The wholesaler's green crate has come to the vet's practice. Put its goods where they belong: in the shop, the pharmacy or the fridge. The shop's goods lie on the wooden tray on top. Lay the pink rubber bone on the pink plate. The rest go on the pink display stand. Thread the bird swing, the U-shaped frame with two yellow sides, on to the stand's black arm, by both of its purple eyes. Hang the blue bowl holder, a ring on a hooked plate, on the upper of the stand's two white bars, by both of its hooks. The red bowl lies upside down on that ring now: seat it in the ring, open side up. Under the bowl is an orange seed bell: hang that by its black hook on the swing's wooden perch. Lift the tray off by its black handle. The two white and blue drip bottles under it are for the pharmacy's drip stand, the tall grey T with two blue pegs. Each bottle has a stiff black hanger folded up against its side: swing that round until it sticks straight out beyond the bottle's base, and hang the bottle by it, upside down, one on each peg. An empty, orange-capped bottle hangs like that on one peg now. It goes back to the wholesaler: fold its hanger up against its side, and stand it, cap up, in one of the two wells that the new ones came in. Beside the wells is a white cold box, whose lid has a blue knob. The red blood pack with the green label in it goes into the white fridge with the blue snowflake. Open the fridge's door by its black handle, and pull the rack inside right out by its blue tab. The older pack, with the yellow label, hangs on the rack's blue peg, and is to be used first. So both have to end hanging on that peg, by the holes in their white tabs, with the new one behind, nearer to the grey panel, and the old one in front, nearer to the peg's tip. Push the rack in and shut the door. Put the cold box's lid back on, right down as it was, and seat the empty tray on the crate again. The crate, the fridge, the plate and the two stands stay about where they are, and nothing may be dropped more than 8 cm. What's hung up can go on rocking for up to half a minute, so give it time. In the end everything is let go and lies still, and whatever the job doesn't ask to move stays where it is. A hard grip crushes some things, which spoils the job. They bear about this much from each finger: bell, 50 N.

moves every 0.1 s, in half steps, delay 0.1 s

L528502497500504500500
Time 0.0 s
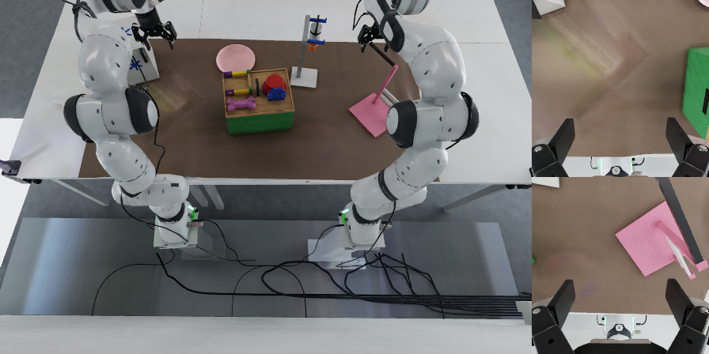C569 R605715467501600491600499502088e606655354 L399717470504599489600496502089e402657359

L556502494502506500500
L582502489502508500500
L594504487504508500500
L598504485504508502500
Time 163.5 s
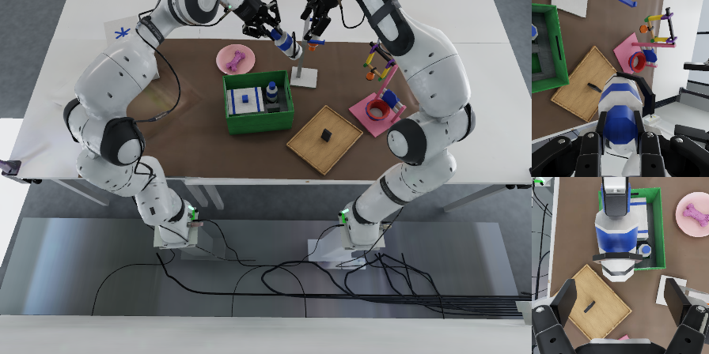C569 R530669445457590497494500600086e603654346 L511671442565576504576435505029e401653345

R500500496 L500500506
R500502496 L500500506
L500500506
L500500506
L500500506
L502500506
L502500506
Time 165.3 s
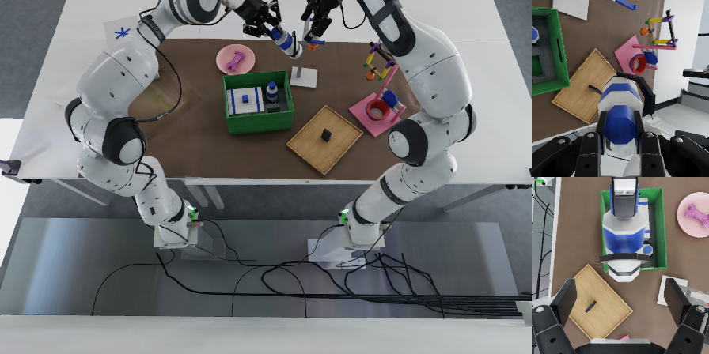C569 R530669444457590497493501600086e604653345 L511671443564577505576436505029e401653345

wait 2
R490522500
R480544499
R472564495498498500500
R468576489
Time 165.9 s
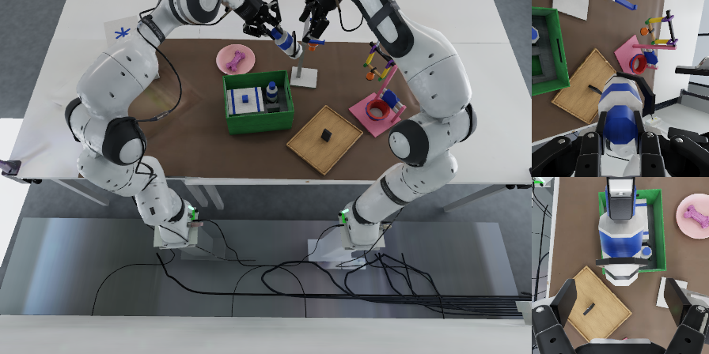C569 R528672445456590497494500600086e604653345 L511671443564577505576436505029e401653345

R472568487
R476558487
R488534488
R498516492
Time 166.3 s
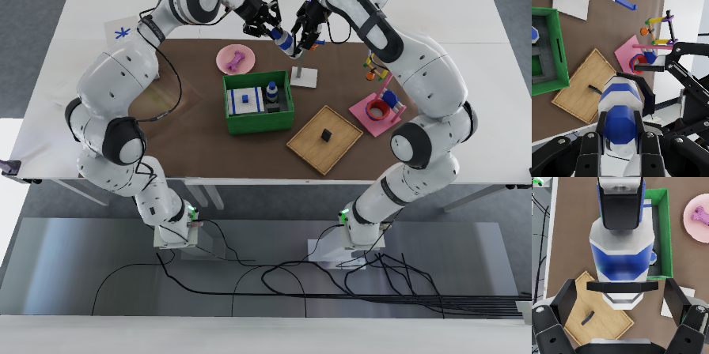C569 R523683444456590495493502600086e605653344 L511671443564577505576436505029e401653345

R504502494
R506496496
R504496498
hold
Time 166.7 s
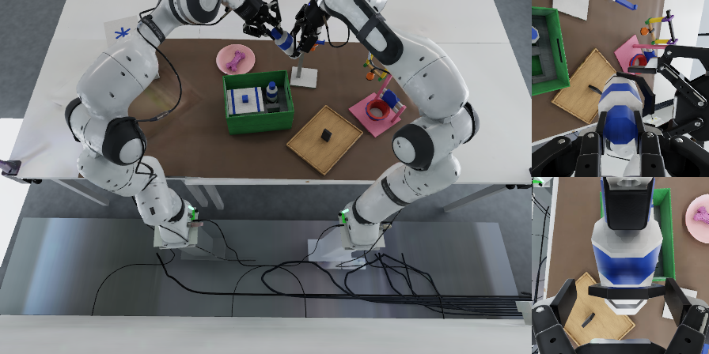C569 R523684443455589495492502600086e605653343 L511671443564577505576436505029e401653345

R502500500502500498460
R504502502502500498460
R506502504500500498460
R506502500500500498460
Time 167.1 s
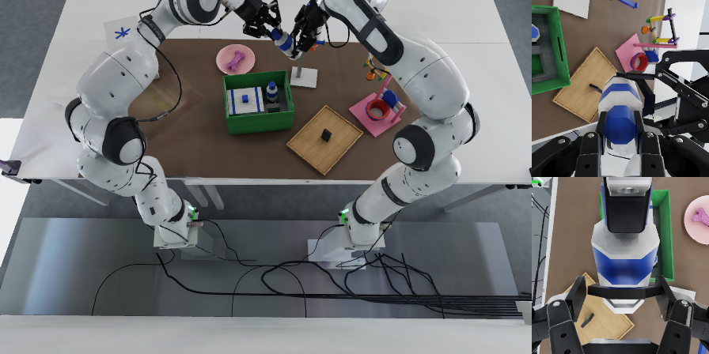C569 R522683443455589496492501600066e605653342 L511672443564577504577436505029e401653345

R504504498498498498460 L500494504
R504504498498498498460 L500494504
R504504498498498498460 L500494504
R504504498 L500494504
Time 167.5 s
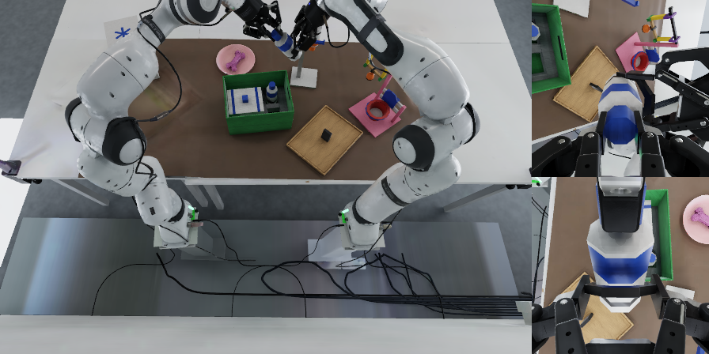C569 R522683443455589496493501600062e605653342 L511672442564577504577436505029e401653345

R504504498 L500494504
R504504498 L500494504
R504504498 L500494504
R506504498498498508490 L496498504502498492490
R506502498497498516490 L492500504503498484490
R506502496495500532490 L484508503503498472490
R506504492494500548490 L476516497503500462490
R504504486492500558490 L470522491502502454490
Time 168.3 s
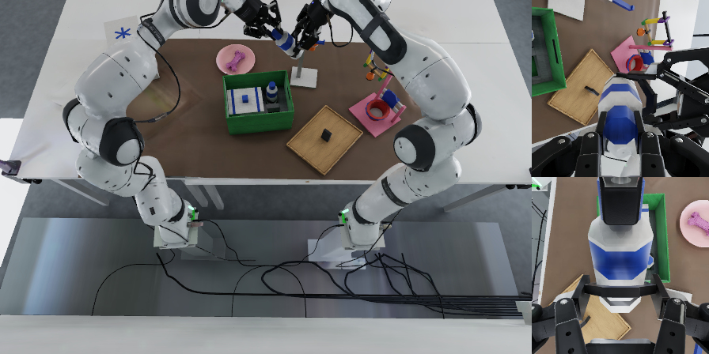C569 R524683446447585496492500600062e608653341 L511672444570572506571430505029e398653344

R503506482490500560490 L470524487502502452490
R501506478492500560490 L469526483504500452490
R501506478492500560490 L471526483504500452490
R503506478492500560490 L475526483504500452490
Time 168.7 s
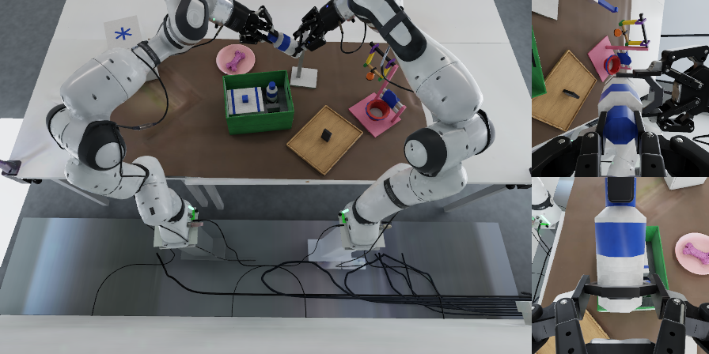C569 R525683446428569495493500600062e613653337 L508676444582557506556418504029e389654341

R503504478492500560490 L477526483504500452490
R503504480492500560490 L479524485506500452490
R501502482492500560490 L481522485506500452490
R499500482492500562490 L484522487506500452490
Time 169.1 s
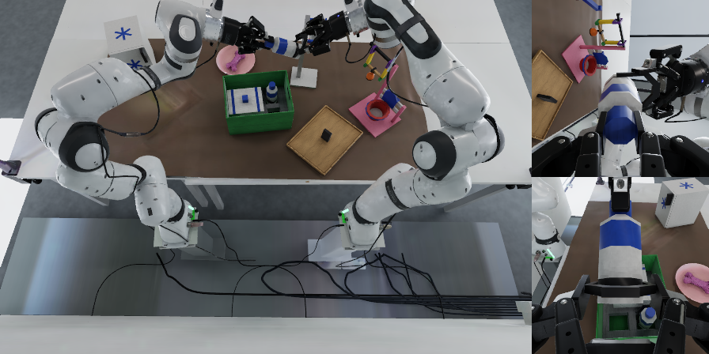C569 R526684446411546493493500600062e617653334 L506681444593536507536407503029e379656341

R497498482492500562490 L484520487506500452490
R497496482492498562490 L486518487506500452490
R497494482492498560490 L490514486506498452490
R497492482492498560490 L492512486506498452490
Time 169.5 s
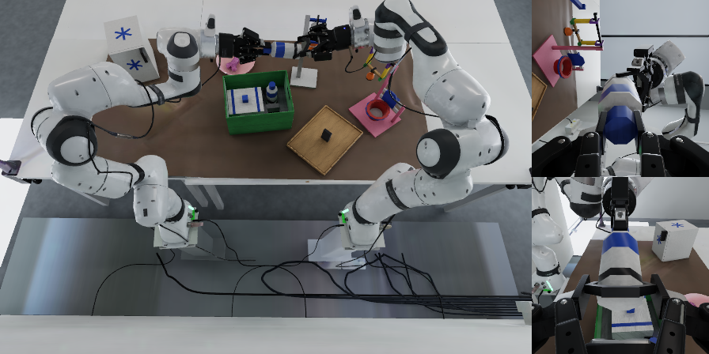C569 R528686445401515494494500600062e620653335 L504687443599511508511401501029e370660347

R496492486492498560490 L492512490506498452490
R492494488492496562490 L492512492506498452490
R490492492492496558490 L492512496506498454490
R486492495494496544490 L490504498507498464490
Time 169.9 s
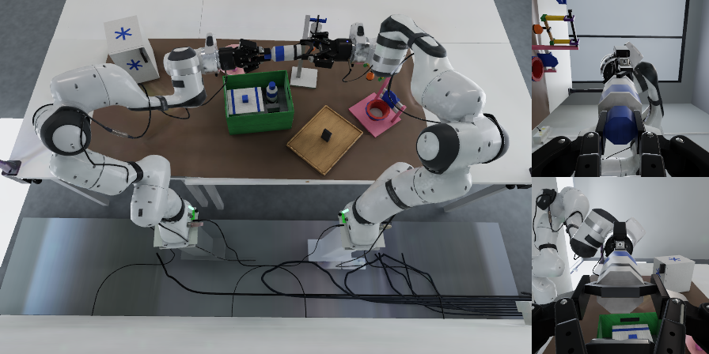C569 R529687444401489494494500600062e620653337 L505691442599492508492400500029e365664353

R486490496495496538490 L492500500507498468490
R486484495495496536490 L492492500507498470490
R488482494495496538490 L496492498507498468490
R488484494495496532490 L496492498505498474490
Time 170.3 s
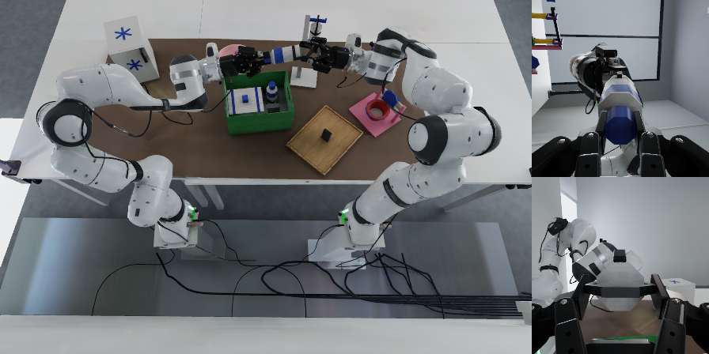C569 R529688444404471495494501600062e616653342 L505695442597479508479402499029e363667359

R488488496495496532490 L496494500505496472490
R488488500495496532490 L496490502507496470490
R486488500497496524490 L496486502507494474490
R486492504497498516490 L494480504505494480490
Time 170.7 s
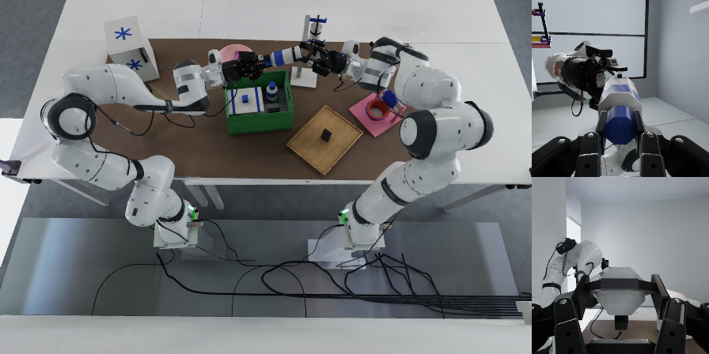C569 R530687443409458494493501600062e612654346 L506697442595470507470405499029e364668363

R484492505498498510490 L492474504504494486490
R484488503498498508490 L490468504506494488490
R484488503498498506490 L490468504506494488490
R486488502 L492468504506494488490
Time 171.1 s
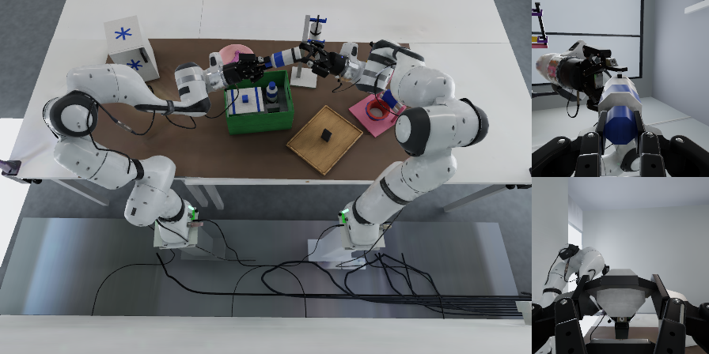C569 R530688443411455494493501600062e610654348 L506699442594468507468405499029e364669365

R486488502 L492468504506494488490
R486488502 L492468504506494488490
R484488503 L490468504504494488532
R484490503 L490468504504494488532
R484490503 L490468504504494488532
R488492508 L492470502506496490522
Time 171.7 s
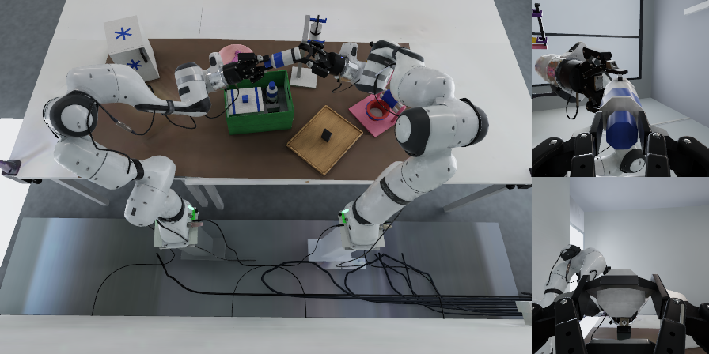C569 R529687442411454493491501600062e610654348 L506698442594467508467406499045e364669365

R497492518 L494472498506498490509
R505494522 L496476494506500492500
R507498518 L498484494
R504498514 L500492494
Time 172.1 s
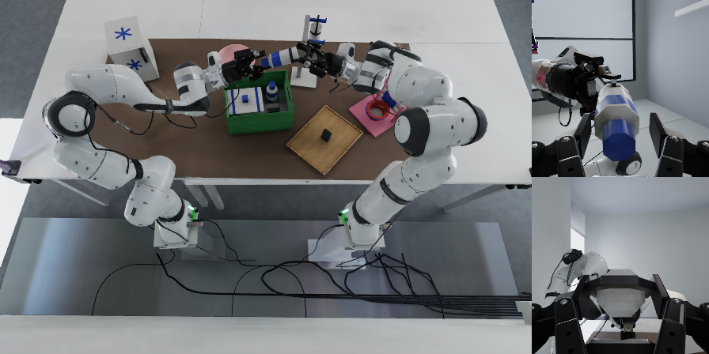C569 R528687442412453493491502600062e610654349 L504695443592463509463407497061e362671366

R500498508 L502500496
R496498504 L504504496
R496498502 L504504496
L502504498
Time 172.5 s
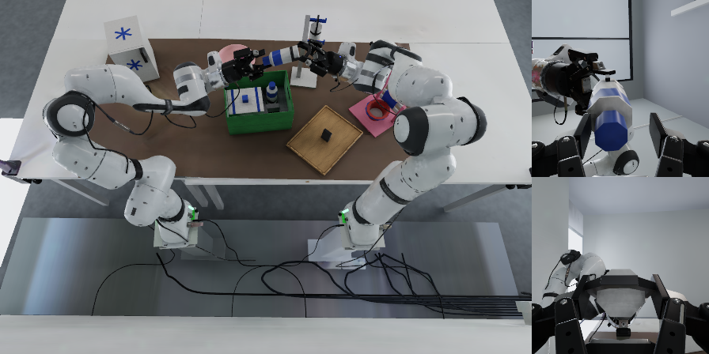C569 R528687443412453494492501600062e609654349 L504694442592461509462408496061e361671366

L476516497
L450526494
R518498505501500484490 L424536491
R538498513503500466490 L405542487
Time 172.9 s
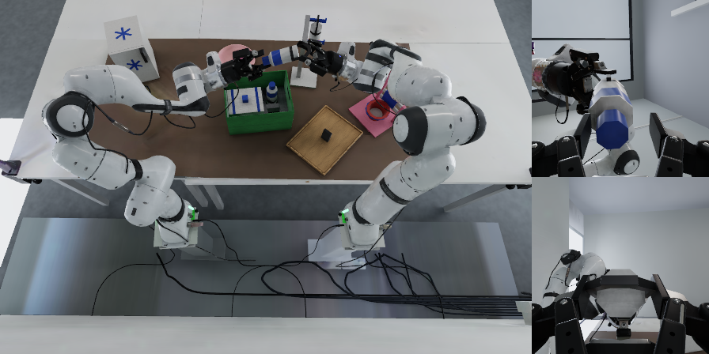C569 R528686444412453494492502600062e610654349 L502695443592462509462408495061e360671365

R559498516506498450490 L425532485
R577488513508498444490 L451520486
R586482511508500444490 L477510485494504500500
R584486509508500444490 L491508484496506500500
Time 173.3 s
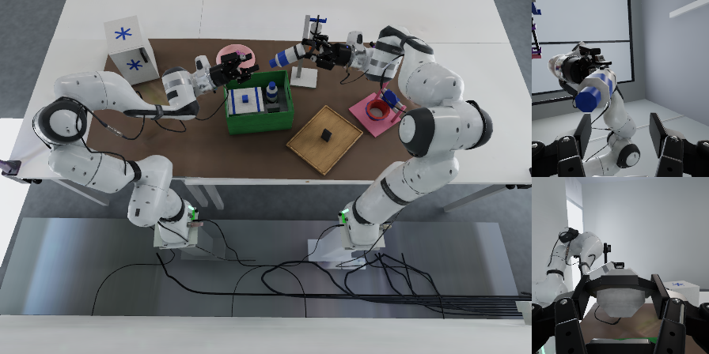C569 R534687448404474492491503600062e613654346 L492699443592462510462408493061e356672361

R578494509510500442490 L496508486496506502500
R572502509510500442490 L494508488496506502500
R569514516508502440490 L494506492496504502500
R569526520508504440490 L492504496
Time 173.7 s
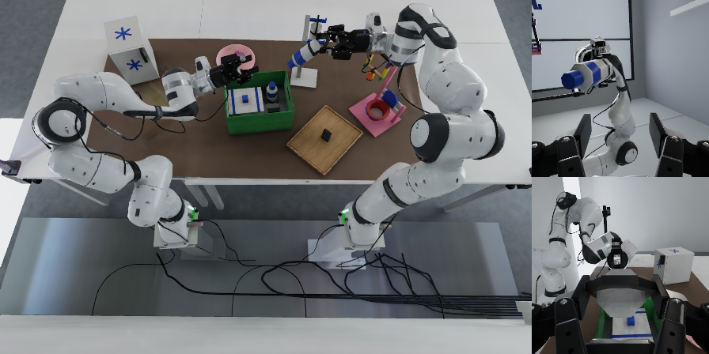C569 R545686450400501490490502599062e619654341 L493699441592462509462407495061e355672360

R571542525506508440490 L494502498
R573554529506512440490 L496500498
R569566530504514444490
R567574530504516448490
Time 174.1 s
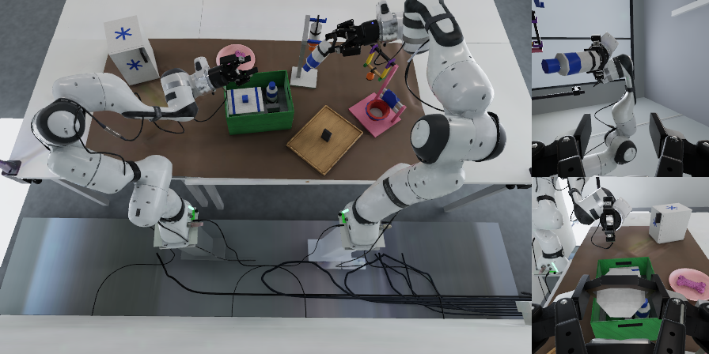C569 R554692455405530493494504600062e619654340 L492700441592462509463407496061e355673360

R563580532502516452490
R563582532502516454490
R563582538502514456490
R562582542503514458490
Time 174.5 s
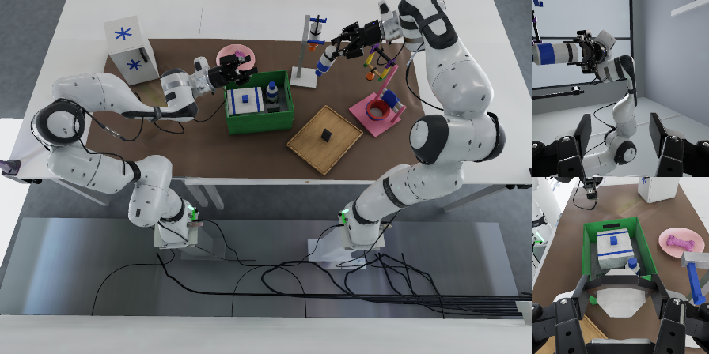C569 R562702460414550500503505600062e618653340 L492700441592462509462407496061e355673360

R560580552503512462490
R558578560503510464490
R553568572503508470490
R547560582503504474490
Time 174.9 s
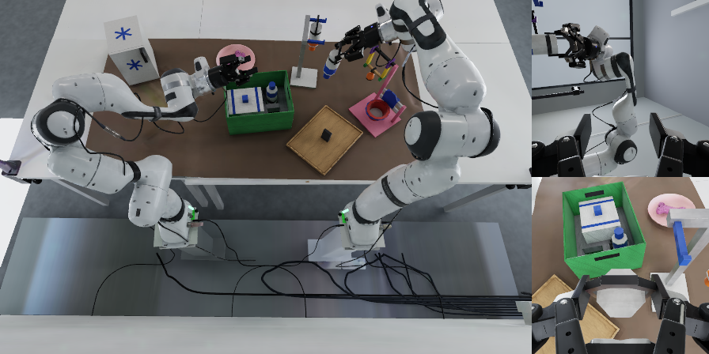C569 R568713466422562505510505599062e615654344 L492700441592462509462407496061e355673360

R538542565503502480490
R530534567505500486490
R526524561506498492490
R524516559506496496490
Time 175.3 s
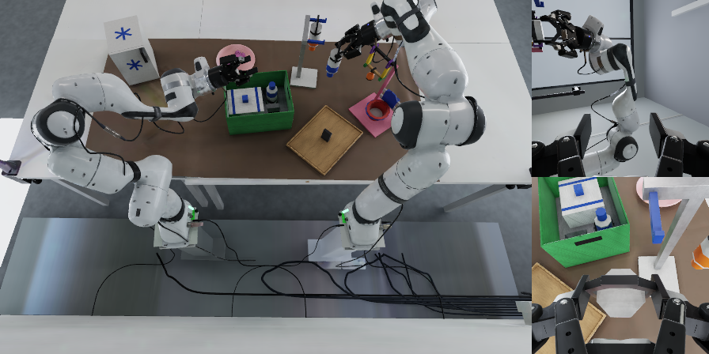C569 R570721475428569506514505599062e609655353 L492700441592462509463407496061e355673360

R524510547506496498490
R513504538506496498490
R503500528506496498490
R497494520508496500490
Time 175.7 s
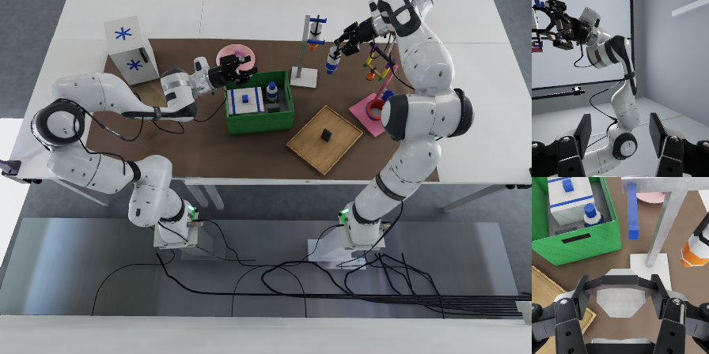C569 R570724482429570506514505599062e605657359 L492700441592463509463407496061e355673360

R495492514508496500490
R492492512506496500490
R490494512506496500490
R491494514506496500490
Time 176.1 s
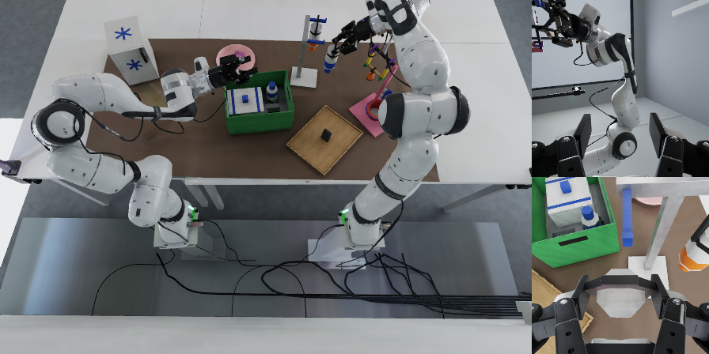C569 R568724483429570506513505599062e603658361 L492700441592463509463407496061e355673360

R493496514506496500490
R498496512506498498490
R504494510506498498490
R506492508506498500490
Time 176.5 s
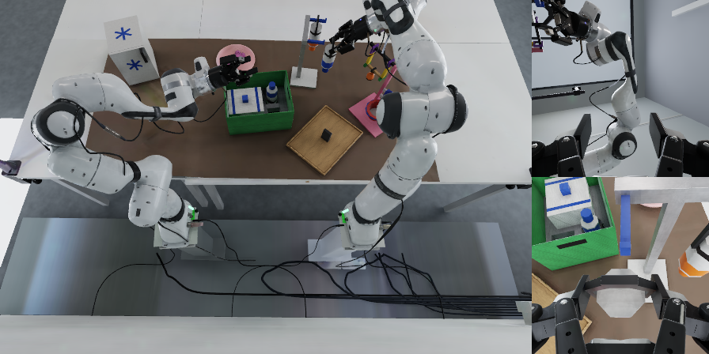C569 R566724484429570505512505599062e602658362 L492700441592463509463407496061e355673360

R508492508506498500490
R510492508506498500490
R510492508506498500490
R510494506
R510496506
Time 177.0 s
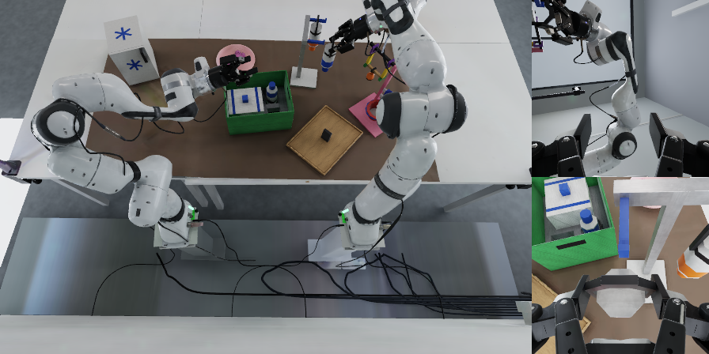C569 R566723485428570506512504599062e602658362 L492700441592463509463407496061e355673360

R508500504
R504500502
hold
hold
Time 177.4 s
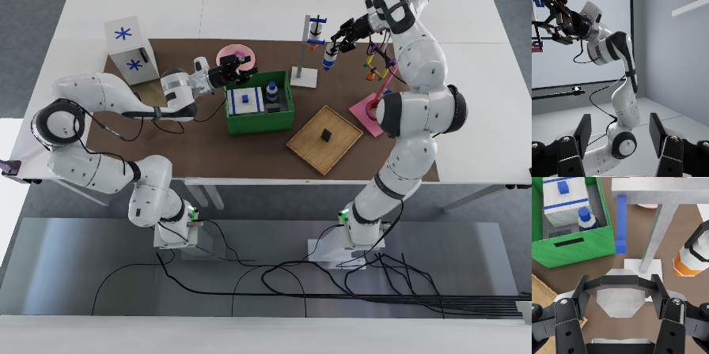C569 R567723485429570507512502599062e602658362 L492700441592463509463407496061e355673360

hold
hold
hold
hold
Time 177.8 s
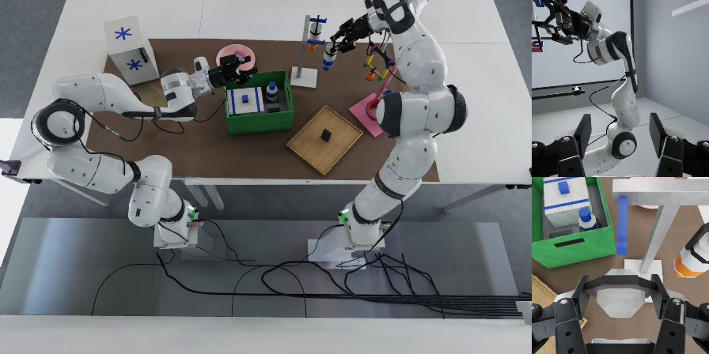C569 R567723485428570507511502599062e602659362 L492700441592463509463407496061e355673360

hold
R492500502
R484500503
R478502503502502500490
R478502505
R478502505
R478502503
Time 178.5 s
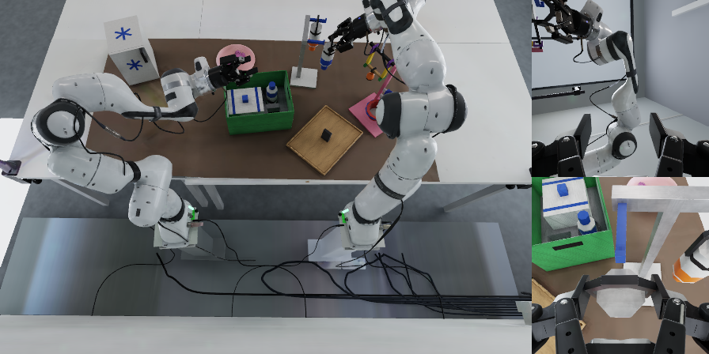C569 R564723486428569507511501599062e602659362 L492700441592463509463407496061e355673360

R478502501
R484502501
R488502500
R492500500
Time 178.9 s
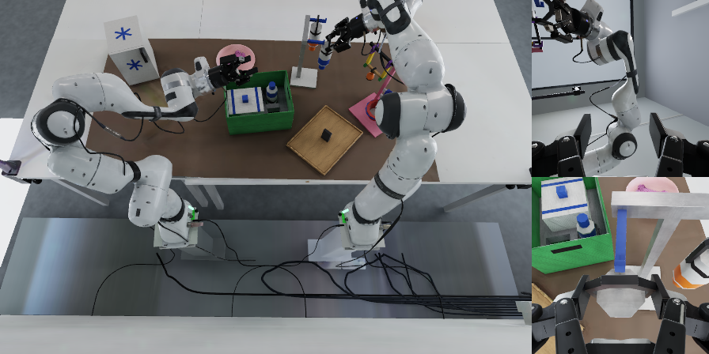C569 R562723486428569507510501599062e602659363 L492700441592463509463407496061e355673360

R494500498
R494500498
R494500498
R498500496
R502500496
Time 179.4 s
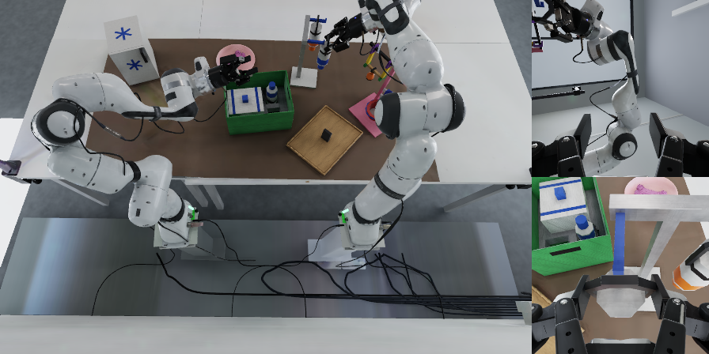C569 R561723487428569508512501599062e601659363 L492700441592463509463407496061e355673360

R504500496
R506500496
R504500494
R502500494
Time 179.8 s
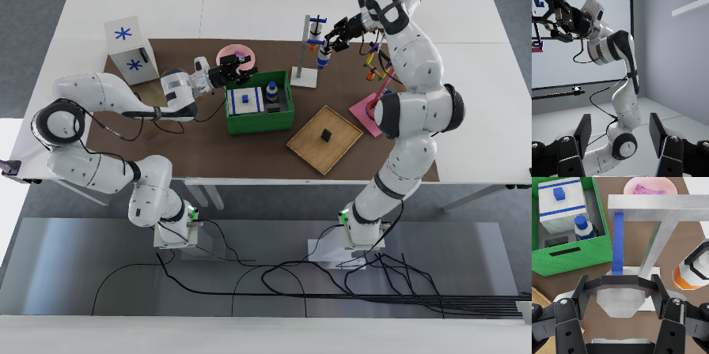C569 R561723487429569508512501599062e601659362 L492700441592463509463407496061e355673360

R500500494
R500500494
R500498496
R500498496
R500496496
R500498496
hold
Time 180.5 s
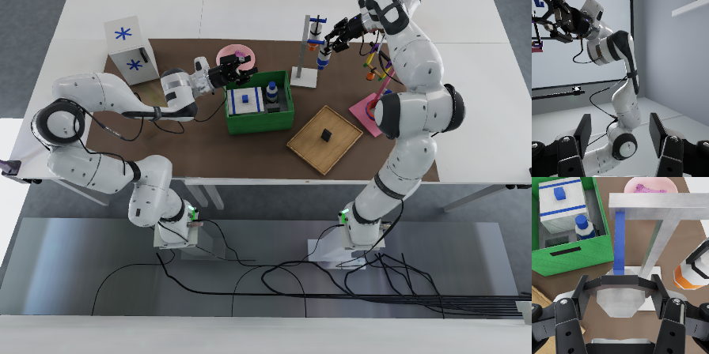C569 R561723486428569508512502599062e601659362 L492700441592463509463407496061e355673360

hold
hold
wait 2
R486502504500502498490
R472502507500504498490
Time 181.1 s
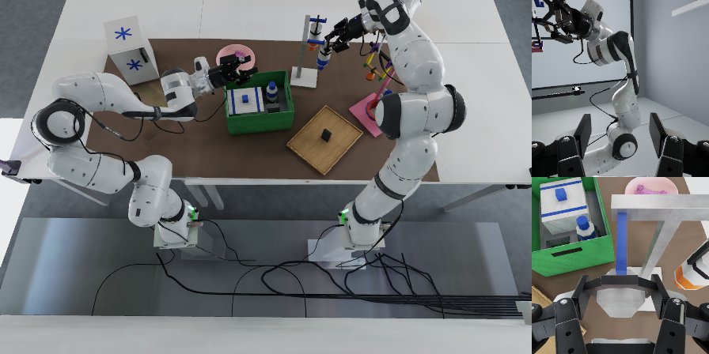C569 R561723486428569508512501599062e601658362 L492700441592463509463407496061e355673360

R458504509
R452502508
R462502507
R470508507
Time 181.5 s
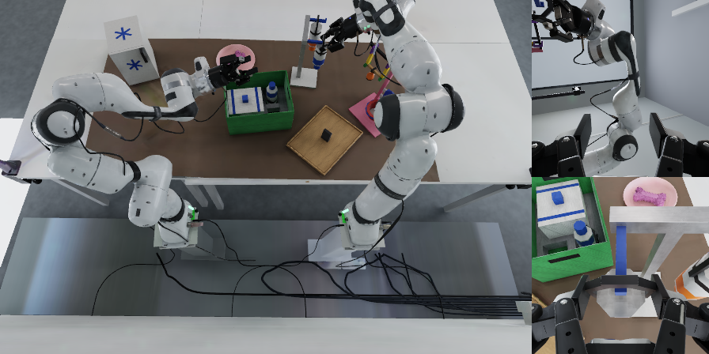C569 R556723487429570509513501599062e600658362 L492700441592463509463407496061e355673360

R476512509
R478514509
R482518511
R486520510
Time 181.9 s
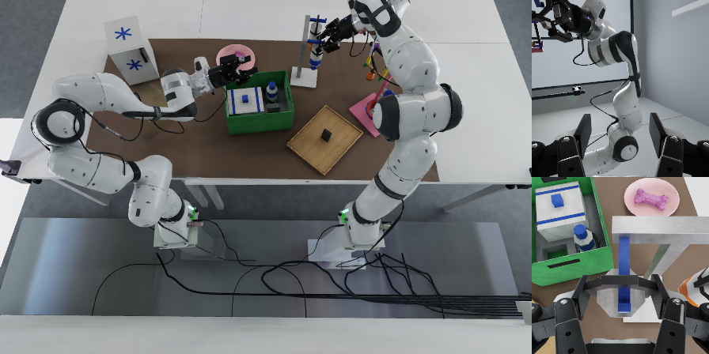C569 R553724486429570509513501599062e600658362 L492700441592463509463407496061e355673360

R490524512
R492526512
R493524514
R493520514
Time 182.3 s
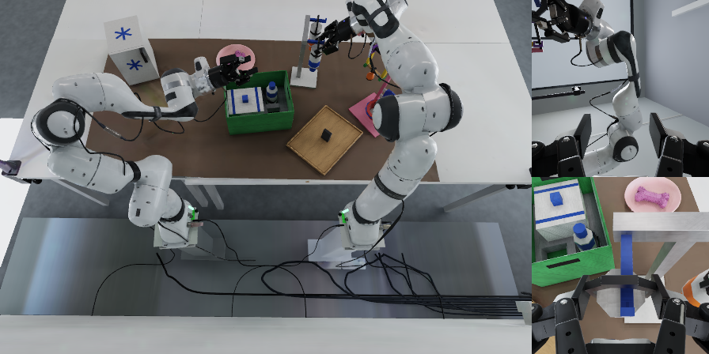C569 R552726486429570509514501599062e599658362 L492700441592463509463407496061e355673360

R492518512
R492518512
R492518512
R492518512
R492516510
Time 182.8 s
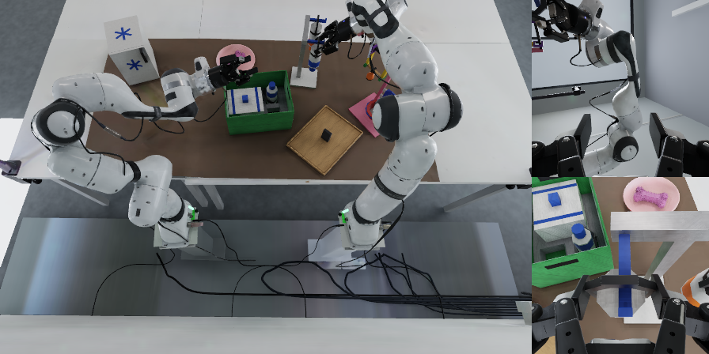C569 R552727487429570510515501599062e599659362 L492700441592463509463407496061e355673360

R496514508
R496514506
R498514506
R500514506
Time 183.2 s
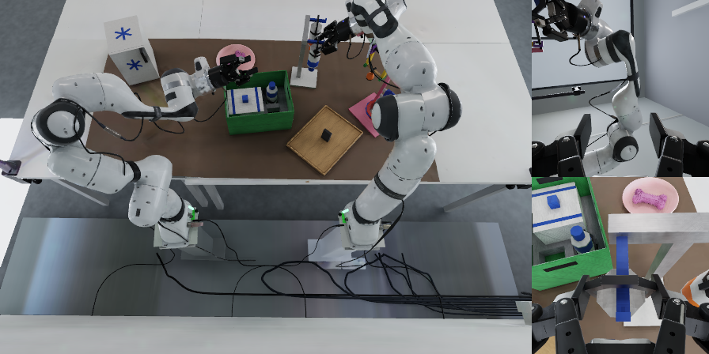C569 R551727487428569510515501599062e599659362 L492700441592463509463407496061e355673360

R500514506
R502508502
R504500500500500498490
R504500500500500498522
R504500500500500498522
